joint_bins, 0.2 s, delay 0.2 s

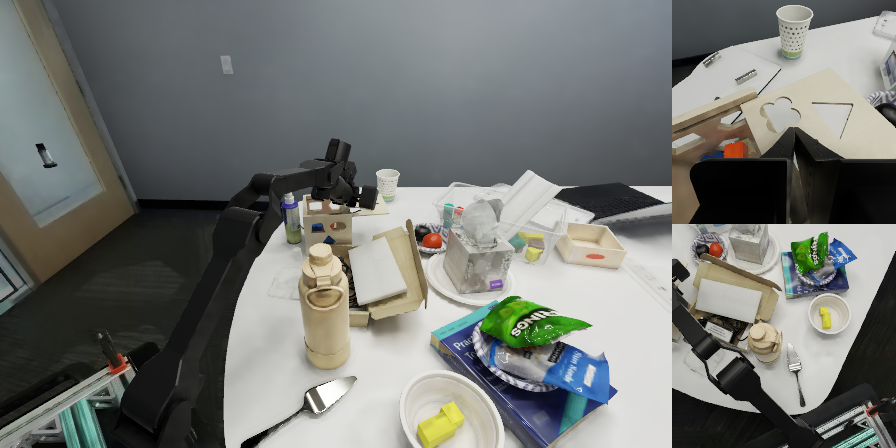R joints 19 147 132 -26 0 -1, 638 222 150, 72 25 -65, 34 -94 1, 0. Camera 38 -328 573, 59 61 -52, 70 -71 -4

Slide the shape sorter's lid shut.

129 129 131 121 127 128 0
